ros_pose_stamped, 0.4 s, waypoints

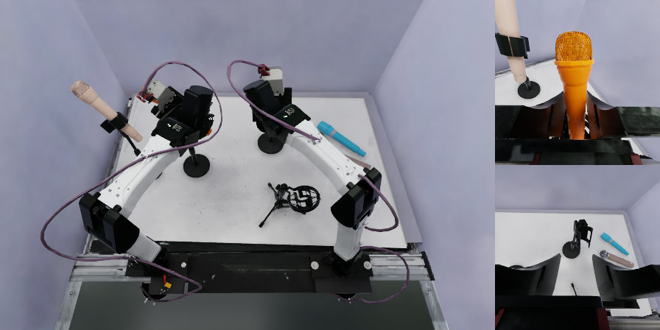R 433 -77 311, 88 -17 -44, -11 -98 15, 66. L 407 240 355, 73 66 -19, 66 -60 45, 34. Camera -156 9 966, 50 0 -87, 0 -100 0
right_pose: {position: {x: 0.4333, y: -0.0768, z: 0.3106}, orientation: {x: 0.849, y: -0.011, z: 0.520, w: 0.092}}
right_gripper: {position: 0.0658}
left_pose: {position: {x: 0.4066, y: 0.2405, z: 0.3547}, orientation: {x: -0.633, y: -0.438, z: -0.633, w: 0.082}}
left_gripper: {position: 0.0344}

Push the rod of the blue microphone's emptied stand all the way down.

right_pose: {position: {x: 0.4526, y: -0.0850, z: 0.3134}, orientation: {x: 0.845, y: -0.019, z: 0.524, w: 0.102}}
right_gripper: {position: 0.0666}
left_pose: {position: {x: 0.4095, y: 0.2318, z: 0.3263}, orientation: {x: -0.669, y: -0.415, z: -0.610, w: 0.093}}
left_gripper: {position: 0.0000}
